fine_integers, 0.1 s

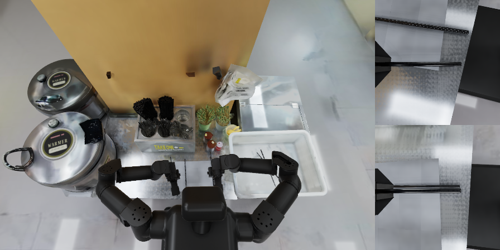R 281 -102 116, 2 1 -100, -8 100 0, 6. L 266 150 60, -1 -1 -100, -24 97 -1, 6. Camera 13 38 1380, 44 2 -90, 2 -100 -2
28104,-10223,11597,-1182,31220,73,576,26551,15039,6046,3730,-31129,149,571

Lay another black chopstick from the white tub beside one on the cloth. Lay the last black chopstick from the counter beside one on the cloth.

27505,-9861,6639,-1177,31349,-12,0,26516,11689,5088,1380,-31339,13,0
